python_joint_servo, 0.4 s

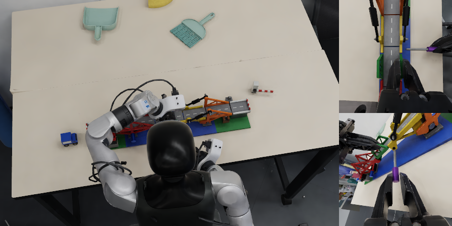R joints 22 -14 8 -44 62 29 -11, 218 -74 49, 84 41 -36, 5 -70 -71, 13. L joints -94 38 -71 9 -50 50 -42, 308 -36 85, 4 -53 -85, -100 -5 -2, 5. Camera -355 48 1332, 48 -5 -87, -10 -100 0
right.servo_j([0.377, -0.249, 0.132, -0.768, 1.076, 0.506, -0.192])
right.gripper.move(0.013)
left.servo_j([-1.644, 0.656, -1.241, 0.150, -0.866, 0.874, -0.735])
left.gripper.move(0.005)

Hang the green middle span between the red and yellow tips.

right.servo_j([0.324, -0.236, 0.133, -0.739, 1.083, 0.518, -0.215])
right.gripper.move(0.000)
left.servo_j([-1.646, 0.654, -1.240, 0.154, -0.863, 0.869, -0.736])
left.gripper.move(0.000)
